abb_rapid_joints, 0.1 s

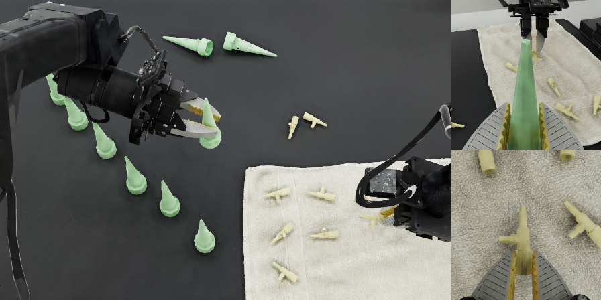R joints -7 89 39 -39 -22 -88, 232 -231 46, 7 36 -93, 98 -17 1, 8. L joints -10 126 89 -68 75 104, 329 19 165, -28 -93 -25, -96 29 1, 17. Camera -15 1 716, 48 0 -88, -4 -100 -2
T_ROB_R: MoveAbsJ [-6.9,89.1,39.4,-39.4,-21.9,-88.4], vmax, fine, tool0;
T_ROB_R: g_MoveTo 8.3;
T_ROB_L: MoveAbsJ [-10.4,125.7,88.6,-67.6,75.3,104.2], vmax, fine, tool0;
T_ROB_L: g_MoveTo 16.9;

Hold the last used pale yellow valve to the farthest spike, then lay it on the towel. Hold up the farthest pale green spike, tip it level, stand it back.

T_ROB_R: MoveAbsJ [-7.5,89.5,37.4,-38.3,-23.2,-88.5], vmax, fine, tool0;
T_ROB_R: g_MoveTo 0.0;
T_ROB_L: g_MoveTo 0.0;
